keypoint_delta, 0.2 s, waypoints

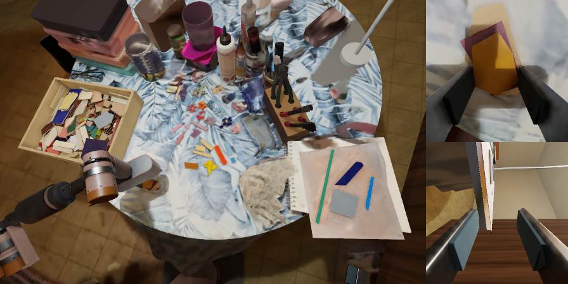R 295 677 -132, 37 0 93, 0 -100 0, 39. L -295 710 115, -3 100 0, 91 3 42, 45. Camera 734, -10 94 32, 99 11 0

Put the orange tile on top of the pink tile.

R500500500500505500500496500 L500500500512500506488500494
